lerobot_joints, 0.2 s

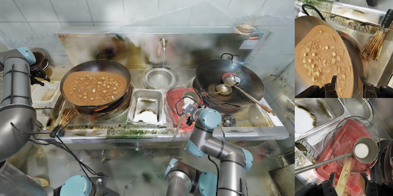R joints 63 -135 142 -132 -81 110, 364 -296 271, 58 -12 -81, 56 -65 50, 52. L joints 118 -74 69 -88 -116 6, 544 608 377, 24 -38 -90, -30 85 -44, 45. Camera -75 -14 965, 63 -1 -77, -2 -100 0
{"right_j1.pos": 63.4, "right_j2.pos": -135.5, "right_j3.pos": 142.0, "right_j4.pos": -131.6, "right_j5.pos": -81.2, "right_j6.pos": 109.9, "right_grip.pos": 59, "left_j1.pos": 117.5, "left_j2.pos": -73.6, "left_j3.pos": 69.1, "left_j4.pos": -87.7, "left_j5.pos": -116.5, "left_j6.pos": 6.3, "left_grip.pos": 52}

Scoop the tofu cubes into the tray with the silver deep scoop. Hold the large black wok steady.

{"right_j1.pos": 69.7, "right_j2.pos": -132.9, "right_j3.pos": 150.4, "right_j4.pos": -147.1, "right_j5.pos": -85.2, "right_j6.pos": 146.4, "right_grip.pos": 49, "left_j1.pos": 118.2, "left_j2.pos": -67.3, "left_j3.pos": 66.3, "left_j4.pos": -88.2, "left_j5.pos": -118.5, "left_j6.pos": 5.5, "left_grip.pos": 52}
